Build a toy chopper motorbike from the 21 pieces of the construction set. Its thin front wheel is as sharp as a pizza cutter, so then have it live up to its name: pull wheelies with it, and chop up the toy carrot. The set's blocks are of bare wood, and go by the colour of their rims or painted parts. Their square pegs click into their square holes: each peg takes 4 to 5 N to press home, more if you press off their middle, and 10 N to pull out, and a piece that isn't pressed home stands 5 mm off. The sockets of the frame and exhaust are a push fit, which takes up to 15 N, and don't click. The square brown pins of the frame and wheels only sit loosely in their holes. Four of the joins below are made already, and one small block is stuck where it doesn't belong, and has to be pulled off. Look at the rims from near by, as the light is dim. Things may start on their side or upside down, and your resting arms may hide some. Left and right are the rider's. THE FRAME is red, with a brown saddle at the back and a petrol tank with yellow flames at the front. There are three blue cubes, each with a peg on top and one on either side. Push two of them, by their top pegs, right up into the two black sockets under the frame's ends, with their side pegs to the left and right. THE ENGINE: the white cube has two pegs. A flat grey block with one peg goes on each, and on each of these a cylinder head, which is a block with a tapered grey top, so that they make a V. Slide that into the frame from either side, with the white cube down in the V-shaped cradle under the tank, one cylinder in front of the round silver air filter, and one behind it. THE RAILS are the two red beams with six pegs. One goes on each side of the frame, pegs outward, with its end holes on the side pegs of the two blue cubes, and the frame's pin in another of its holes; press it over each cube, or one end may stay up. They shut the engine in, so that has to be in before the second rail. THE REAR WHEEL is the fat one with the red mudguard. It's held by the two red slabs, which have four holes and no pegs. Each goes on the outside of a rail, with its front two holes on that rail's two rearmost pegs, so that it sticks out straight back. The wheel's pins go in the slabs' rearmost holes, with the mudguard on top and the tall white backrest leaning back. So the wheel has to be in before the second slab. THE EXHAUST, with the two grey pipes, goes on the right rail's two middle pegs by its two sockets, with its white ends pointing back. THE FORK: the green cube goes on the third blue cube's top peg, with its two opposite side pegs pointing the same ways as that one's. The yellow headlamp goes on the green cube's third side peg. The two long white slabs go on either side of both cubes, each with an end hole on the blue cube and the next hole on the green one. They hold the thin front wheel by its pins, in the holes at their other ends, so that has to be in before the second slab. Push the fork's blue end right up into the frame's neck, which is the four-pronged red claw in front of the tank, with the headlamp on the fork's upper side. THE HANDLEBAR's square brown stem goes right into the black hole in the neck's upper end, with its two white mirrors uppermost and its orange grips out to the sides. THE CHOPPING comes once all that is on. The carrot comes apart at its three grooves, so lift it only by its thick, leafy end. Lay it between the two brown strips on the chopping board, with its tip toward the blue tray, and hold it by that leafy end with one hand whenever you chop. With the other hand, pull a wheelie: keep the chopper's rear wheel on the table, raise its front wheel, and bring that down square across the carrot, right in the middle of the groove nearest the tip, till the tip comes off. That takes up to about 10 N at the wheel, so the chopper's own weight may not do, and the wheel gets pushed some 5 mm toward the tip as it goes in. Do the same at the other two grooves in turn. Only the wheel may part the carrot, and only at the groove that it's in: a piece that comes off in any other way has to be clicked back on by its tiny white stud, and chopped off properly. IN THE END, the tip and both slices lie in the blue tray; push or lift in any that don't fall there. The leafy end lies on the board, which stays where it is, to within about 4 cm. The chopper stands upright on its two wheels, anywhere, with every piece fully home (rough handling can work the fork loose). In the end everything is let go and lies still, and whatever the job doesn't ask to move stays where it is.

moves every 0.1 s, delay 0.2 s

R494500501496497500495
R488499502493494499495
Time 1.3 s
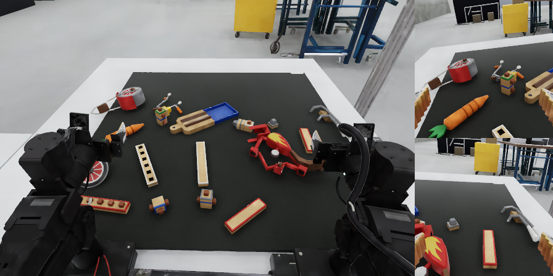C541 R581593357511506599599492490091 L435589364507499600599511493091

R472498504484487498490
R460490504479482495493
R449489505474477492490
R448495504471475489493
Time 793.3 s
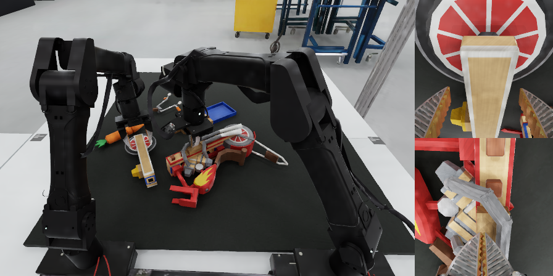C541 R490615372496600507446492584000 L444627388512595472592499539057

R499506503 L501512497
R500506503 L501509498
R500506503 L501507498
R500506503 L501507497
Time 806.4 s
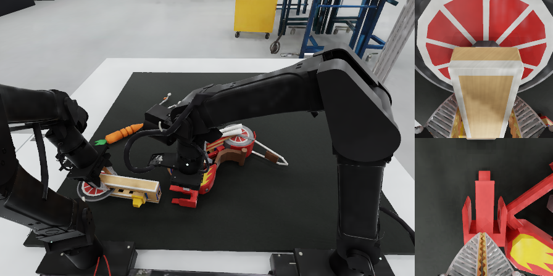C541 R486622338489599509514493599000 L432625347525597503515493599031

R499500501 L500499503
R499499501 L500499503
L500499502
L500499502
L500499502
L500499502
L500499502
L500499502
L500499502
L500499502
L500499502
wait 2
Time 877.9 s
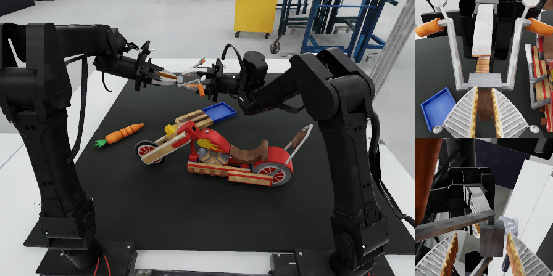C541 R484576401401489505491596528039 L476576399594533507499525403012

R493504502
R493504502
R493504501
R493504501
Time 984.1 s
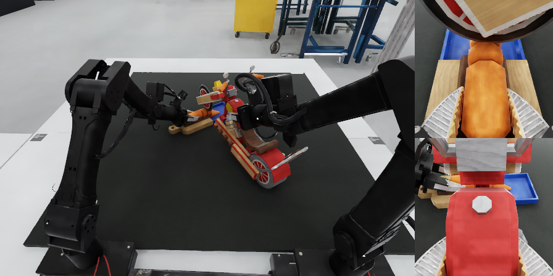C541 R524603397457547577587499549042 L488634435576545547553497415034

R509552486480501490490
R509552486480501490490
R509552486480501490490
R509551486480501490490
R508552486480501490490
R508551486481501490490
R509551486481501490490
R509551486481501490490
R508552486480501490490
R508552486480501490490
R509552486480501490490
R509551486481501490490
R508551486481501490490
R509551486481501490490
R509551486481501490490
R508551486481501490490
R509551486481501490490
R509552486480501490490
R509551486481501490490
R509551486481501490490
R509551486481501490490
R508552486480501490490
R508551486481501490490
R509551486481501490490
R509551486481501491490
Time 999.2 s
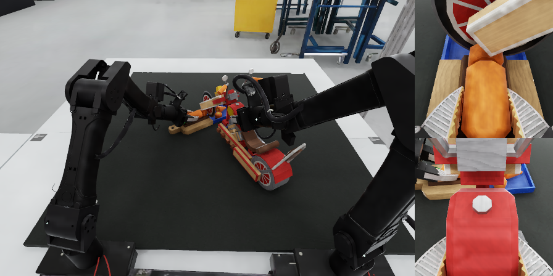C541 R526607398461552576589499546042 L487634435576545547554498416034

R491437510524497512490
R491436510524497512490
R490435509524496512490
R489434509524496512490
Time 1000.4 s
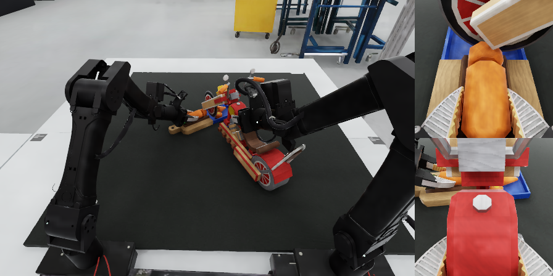C541 R526607398461547580590498544042 L487634435576545547554498416034

R487446506518494509490
R488448505518494509490
R488449505517494509490
R488450505517494509490
R488450505517494509490
R488450505517494509490
R488450505517494509490
R488450505517494509490
R488451505517494509490
R489452505517495508490
R489453506516496508490
R490453507516496508490
R490454507515497507490
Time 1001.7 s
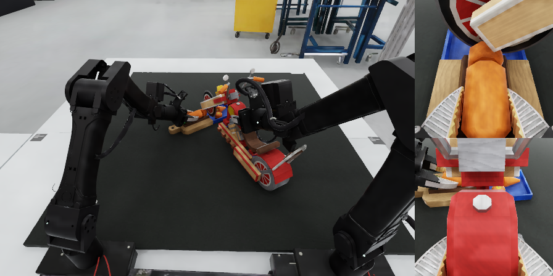C541 R526606398460546579589499546042 L487634435576545547554498416034

R490454507515497508490
R491454507515497508490
R491454507515497508490
R492467506510497505490
R493480504504497502490
R493488503499497500490
R494495501495497498490
R494492502494497498490
R494493502493497497490
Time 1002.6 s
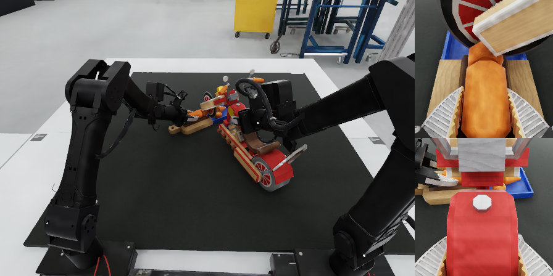C541 R526607397460547579589499546042 L487634435576545547554498416034

R495495500491497496490
R495497498490498496490
R496500496490498496490
R497502495490498496490
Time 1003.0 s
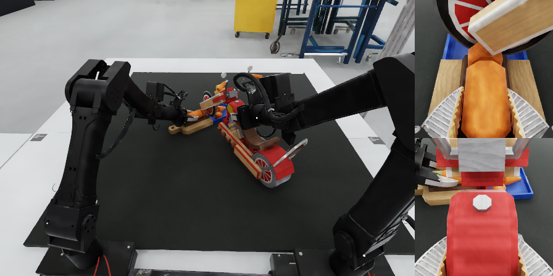C541 R525604399461551577588498547042 L487634435576545547554498416034

R497504494491498496490
R497505493492498497490
R496491498498498500490
R494476502505498503490
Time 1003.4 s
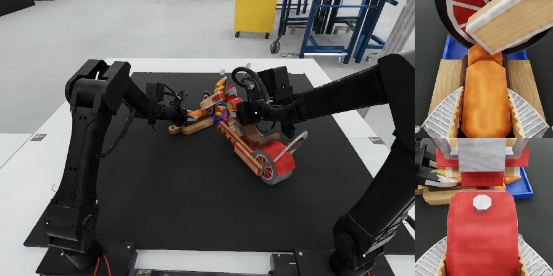C541 R525603400461553575588498547042 L487634435576545547554498416034

R492463505510498505490
R491450507514498507490
R491446508517498508490
R491443508519498509490
R491442508520498510490
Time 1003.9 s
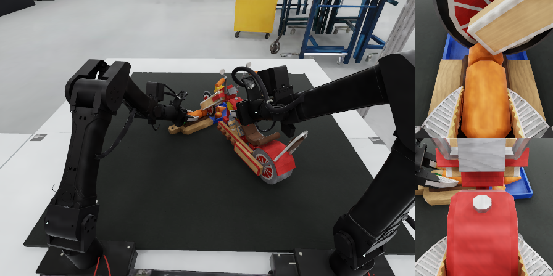C541 R525603400461553576588498547042 L487634435576545547554498416034

R491441508521498510490
R490440508521497511490
R490439508521497511490
R489439507521497511490
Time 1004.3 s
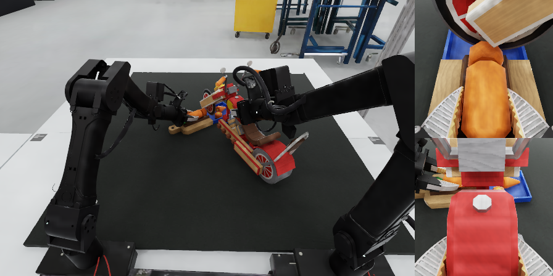C541 R525601399461550577588498547042 L487634435576545547554498416034

R489440506521496511490
R488443505519496510490
R488445505518495510490
R488446505517495509490
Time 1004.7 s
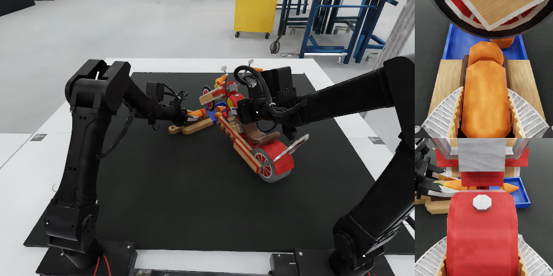C541 R525600400460547579588498547042 L487634435576545547554498416034

R487448504517495509490
R488449504517495508490
R488450504516495508490
R488449505516495509490
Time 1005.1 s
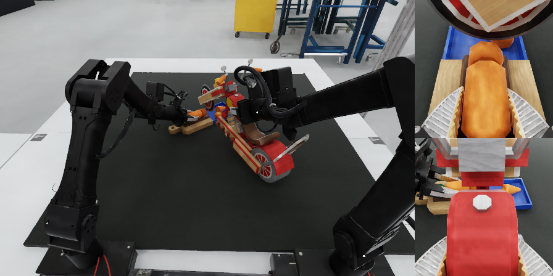C541 R525600399459547578588498548042 L487634435576545547554498416034

R489448505516496509490
R489448505516496509490
R489448506516497509490
R489448506516497509490
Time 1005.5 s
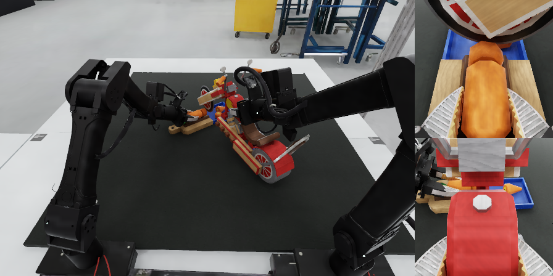C541 R524600399458547578587498549042 L487634435576545547554498416034

R489448506516497509490
R490448506516497509490
R489448506516497509490
R490450506516497508490
R490455506515497508490
R490458506513497507490
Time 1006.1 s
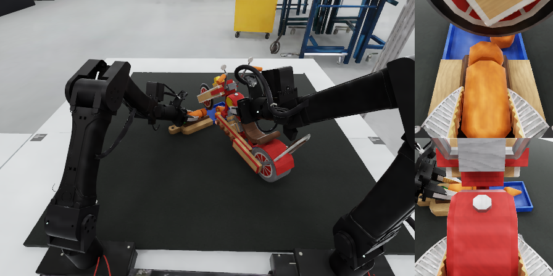C541 R524598399457544579587498549042 L487634435576545547554498416034

R490459505513497507490
R490459505513497507490
R490459505513497507490
R492460506513497507490
R493461507512497507490
R495465508511497507490
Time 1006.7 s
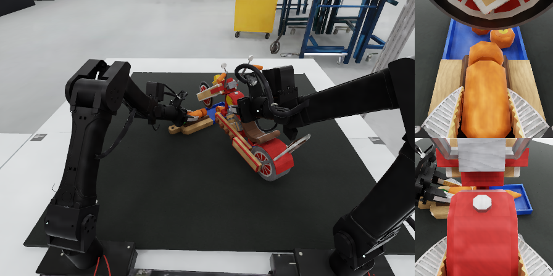C541 R524597399457544579587498549042 L487634435576545547554498416034

R498471509510498506490
R498476510510499506490
R498480509510499505490
R496486508509499505490
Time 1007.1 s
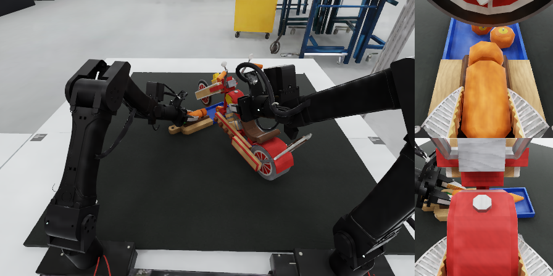C541 R524596399455542579587499550042 L487634435576545547554498416034

R496492507508499504490
R497497507507499504490
R497499508506499503490
R496499509505499503490
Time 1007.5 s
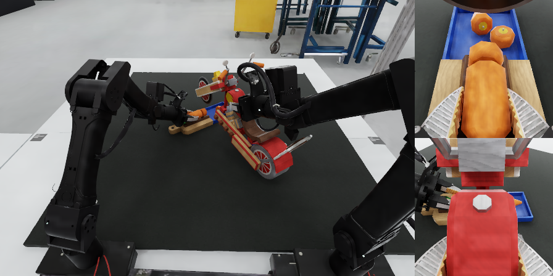C541 R524596399455539580587498550042 L487634435576545547554498416034

R496500509505499503490
R497501508505499503490
R497503508505499503490
R497501508505499503490
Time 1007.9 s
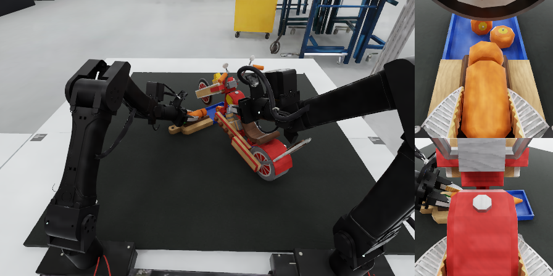C541 R524597399455539580587498550042 L487634435576545547554498416034

R497499508505499503490
R497496508505499503490
R496494509505499503490
R496494509505499503490
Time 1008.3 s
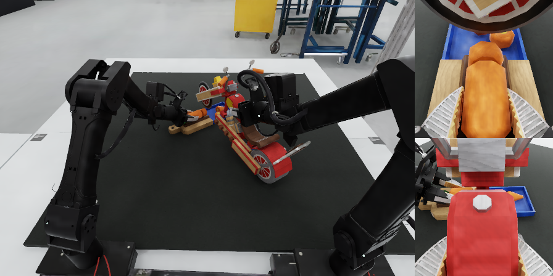C541 R524600399455540580587498550042 L487634435576545547554498416034

R496494508505499503490
R496494508505499502490
R496493508505499503490
R496494508505499503490
R496494508505500503490
R496494508505499503490
R496494508505500503490
R496494508505499503490
R496494508505499502490
R496494508505499502490
R497497506504499502490 L500496501501500500490
R498501503504499502490 L501492502503501499490
R498504502504499502490 L498491501503501499490
R498506501504498502490 L496491500503501499490
R497505502504498503490 L494491498503500499490
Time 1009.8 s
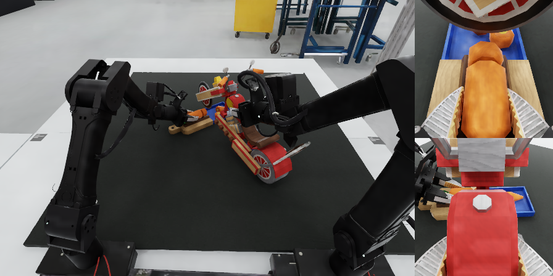C541 R525601398455540580587498550042 L487634435576545547553498415034

R496505503505498503490 L492491496503500499490
R496507503503498502490 L490492495503500500490
R496507504503498502490 L488492494
R496506505502498501490 L490493495
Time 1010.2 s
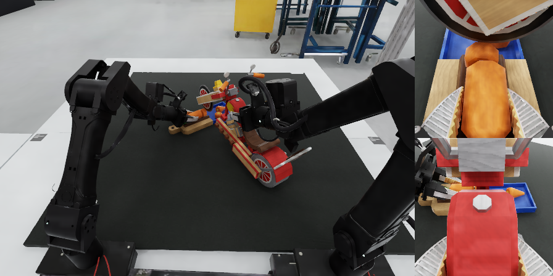C541 R525603397454539580586498550042 L487634434577544546553497415034

R496508506500498500490 L491495495
R496512505498499499490 L493497496501500501490
R496514506497499499490 L494499496
R496517506496499498490 L494500496500499501490
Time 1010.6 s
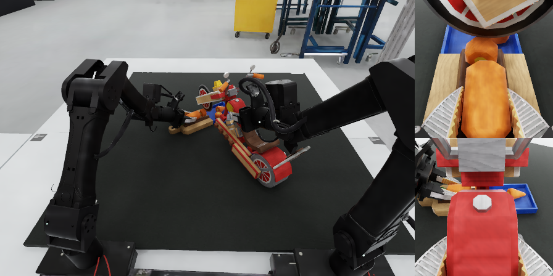C541 R525603397454538580586498551042 L485634433577544546553498415034

R496519506495499497490 L494500496
R496521505493499497490 L494500496
R497522504492499496490 L494500496
R497524502492499496490 L494500496
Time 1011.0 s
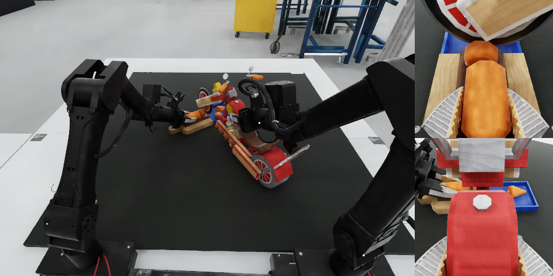C541 R524605398454540579586498551042 L485634433577544547553498415034

R498525501491499496490 L495500497
R498525501491499496490 L497500498
R499528499490499495490
R500530497489499495490
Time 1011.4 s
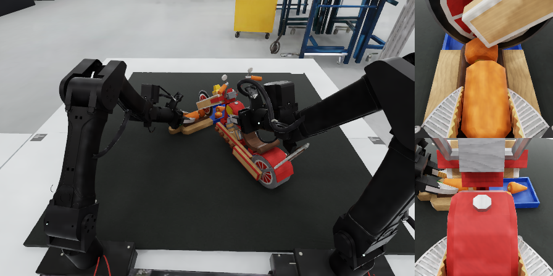C541 R524606398454542578586499551042 L484634433577544547553498415034

R500532496488499495490
R501534495487499494490
R501537493486499494490
R502539492486499493490
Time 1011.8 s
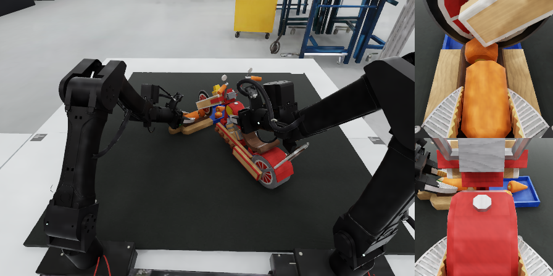C541 R524606398454543578586499551042 L484634432577544547553498415034

R502538492486499494490
R502538492486499494490
R502538492486499494490
R502538492486499494490
R502538492486499494490
R502537491486499494490
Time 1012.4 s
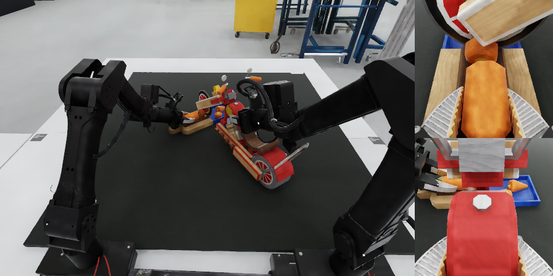C541 R524606398454543578586499551042 L484634432577544547553498415034

R503537489486499494490
R504536487487499494490
R505536486487500494490
R505536486487500494490
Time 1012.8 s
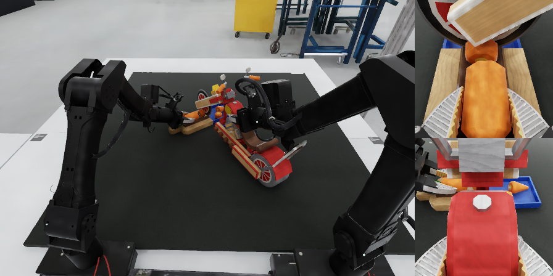C541 R524606399454543578586499551042 L484634432576544547553498415034

R505536486487500494490
R505536486487500494490
R505536486487500494490
R505536486487500494490
R506536487487500494490
R504521492492500496490 L501500501499500501490
R502507498497500498490 L501500501
R499494502501500500490 L500499502
R497480505506500502490 L500499504500500501490
R495465509511500504490 L500498504501500502490
R495458512513500505490 L501498505
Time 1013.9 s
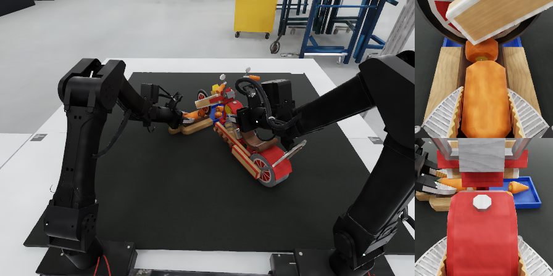C541 R524606400454543578586499551042 L483634432576545547553498416034

R496451513516500506490 L500498505
R496444514518501507490 L500498507501499502490
R497444513518501507490 L500498507
R498444512518501507490 L500499507
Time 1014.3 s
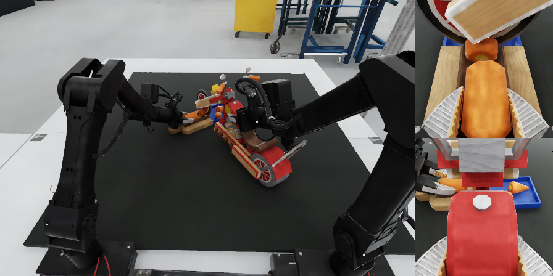C541 R524606400454543578586499551042 L483634432576546547553499415034

R500445512518502507490 L500499507
R501445511518503507490 L500499507500499502490
R502445510518503507490 L500499507
R502445510518504507490 L501499507
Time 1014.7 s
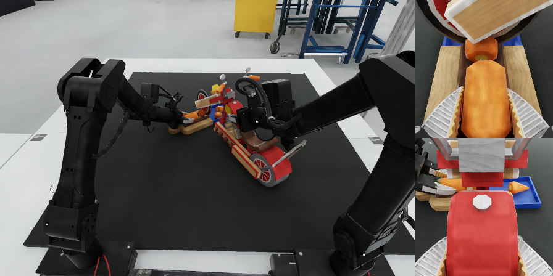C541 R524606400454543578586499551042 L483634432576546546553499415034

R502447509517503507490 L501499507
R502449510516503507490 L501499507
R502452509515503506490 L501499507
R502456509514503505490 L501499507
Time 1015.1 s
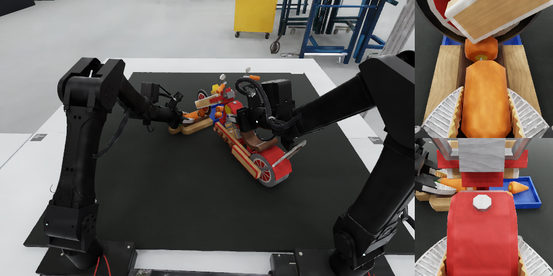C541 R524606400454543578586499551042 L483634432575547546553498415034

R503468506509503504490 L500500506
R504480504505503502490 L500500505
R504479504506503502490 L500500505
R505488501503503500490 L501500504
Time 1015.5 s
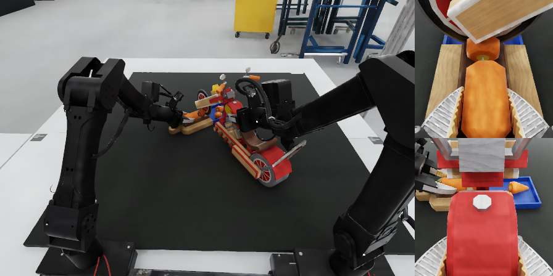C541 R524606400454543578586499551042 L483634432575548546554497416034

R506496499500503499490 L501500504
R507501497498503499490 L501500504
R507501497498503499490 L501500504
R507506495496503498490 L501500504
R508510494495503497490 L501500504
R509512493494503497490 L501500504
R509515492493503497490 L501500503
R509518491492503496490 L501500503
R510520490491503496490 L501500503
R510523488490503495490 L501499503
R510523488490503495490 L501500503
R510523489491503495490 L501499503
R510523489491503495490 L501500503
R510523489490503495490 L501500503
R510523489490503495490 L500499503
R510523489491503495490 L500500503
R510523489491503495490 L500500503
R510523489490503495490 L501500503
R510523488490503495490 L501500503
R510523489491503495490 L500500503
R510523488491503495490 L500500503
R510523489490503495490 L501500502
R510523488490503495490 L501500503
R510523489490503495490 L500500503
R510523489491503495490 L500500503
R510523488491503495490 L501500502
R510523489490503495490 L500500502
R510523489490503495490 L500500503
R510523489491503495490 L500500503
R510523489491503495490 L500500503
R510523489491503495490 L500500502
R510523489490503495490 L500500503
R510523489490503495490 L500500503
R510522489491503496490 L500500503
R510521489491503496490 L500501502
R510521489491503496490 L500501502
R510522489491503496490 L500501502
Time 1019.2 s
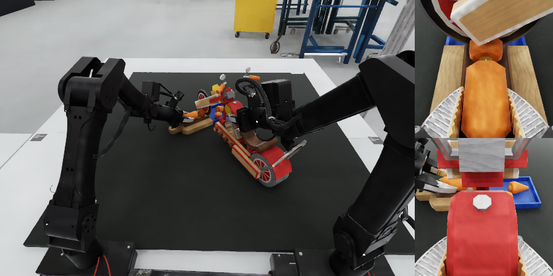C541 R524606400454543578586499551042 L483634433574549547554498416034

R508524488490502496490 L501497500
R507526487489501496490 L501494498
R505528485489500496490 L504492495
R503529484488499496490 L507491492
R504529484488499496490 L510490489
R505530485488499496490 L511490488
R505530485488500496490 L510490488
R505529485488500496490 L509490489
R505529485488500496490 L511490490500502497490
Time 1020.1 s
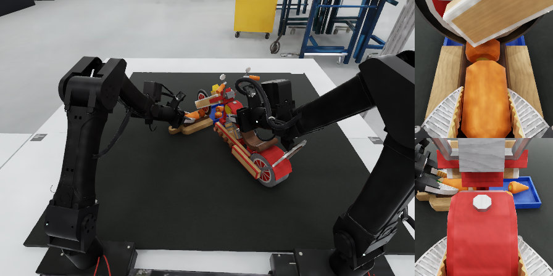C541 R524606400454543578586499551042 L484634433572550549555501417034

R505529485488500496490 L512490492499502497490
R505529485488500496490 L514490493499502497490
R505529485488500496490 L516490494499503497490
R505529485488500496490 L517490495499503497490
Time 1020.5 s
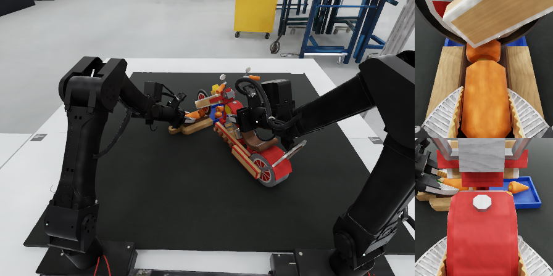C541 R524606400454543578586499551042 L484634433571550549556502417034

R505530485488500496490 L518490495499503496490
R505529485488500496490 L515491495499503496490
R506529486488500496490 L513492495499503496490
R506529486488500496490 L513491495499503496490
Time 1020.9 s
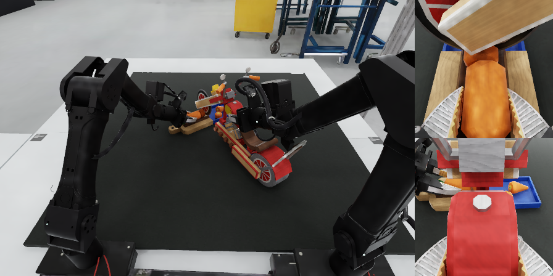C541 R524606400454543578586499551042 L486634433571550549556502417034

R505529486488500496490 L513492495499503496490
R505529485488500496490 L513491495499503497490
R505529485488500496490 L514492495499503497490
R505529486488500496490 L510492493499503497490
R505529486488500496490 L507492491500503497490
R506529486488500496490 L504492490500503497490
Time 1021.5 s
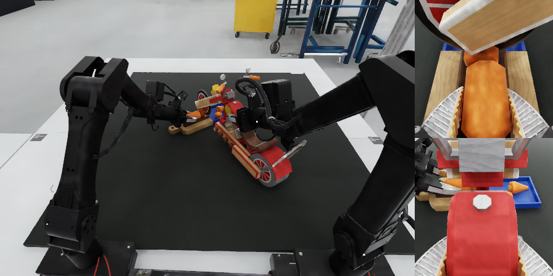C541 R524606400454543578586499551042 L486634433571550549556501417034

R505529486488500496490 L501492488500503497490
R505529486488500496490 L498493490499503496490
R505529485488500496490 L495493492499503497490
R506529486488500496490 L494493493499503497490
R505529486488500496490 L495495495499504497490
R505529486488500496490 L494496496499504496490
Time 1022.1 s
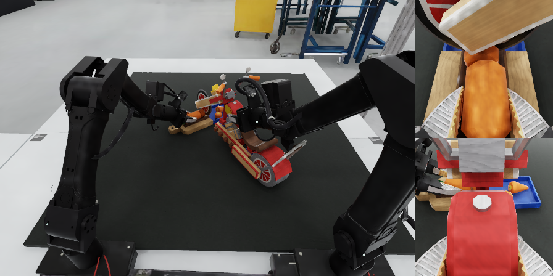C541 R524606400454543578586499551042 L486634433571550550556502417034

R505529485488500496490 L495496498499504496490
R505529486488500496490 L498496498500504496490
R505529486488500496490 L500497498500504496490
R505529486488500496490 L501499497500504496490
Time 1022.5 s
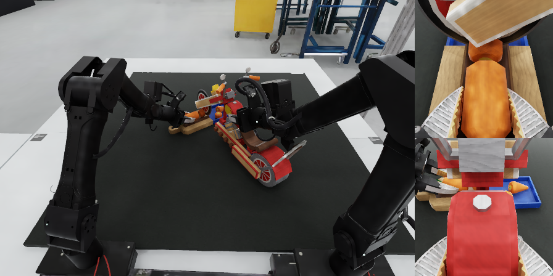C541 R524606400454543578586499551042 L484634433571550549556501417034

R506529486488500496490 L501501497499504496490
R506529486488500496490 L501501497499504496490
R505529486488500496490 L501500497500503496490
R505529485488500496490 L500500497500503497490
R505529485488500496490 L500500496500503497490
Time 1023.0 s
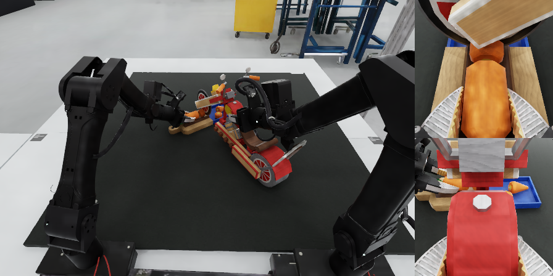C541 R524606400454543578586499551042 L484634434572550549556501417034

R505529486488500496490 L500500496500503497490
R505529486488500496490 L500500497500503497490
R505529486488500496490 L500500496499503497490
R505529486488500496490 L500500497499503497490
R505529486488500496490 L500500496499503497490
R506529486488500496490 L500500496499503497490
R506529486488500496490 L500500496499503496490
R505529486488500496490 L500500496499503496490
R504529485488500496490 L500500496499503496490
R505529485488500496490 L500500496499503497490
R506529486488500496490 L500500497499503496490
R506529486488500496490 L500500497500502497490
R505529486488500496490 L500500497500502497490
R505529485488500496490 L500499498500502497490
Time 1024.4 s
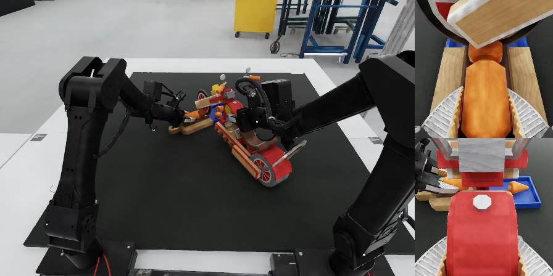C541 R524606400454543578586499551042 L484634433572550548555501417034

R505529485488500496490 L500499497500502497490
R505529486488500496490 L500499498500502497490
R505529486488500496490 L500499498500502497490
R506529486488500496490 L500499498500502497490
R505529486488500496490 L500499498500502497490
R505529486488500496490 L500499498500502497490
R505529485488500496490 L500499498
R505529486488500496490
R505529486488500496490
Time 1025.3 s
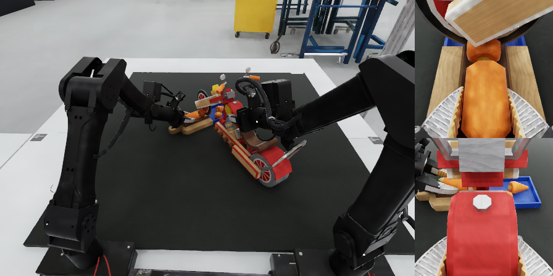C541 R524606400454543578586499551042 L484634433574549547554500416034

R506529486488500496490
R506529486488500496490
R505529486488500496490
R504529485488500496490
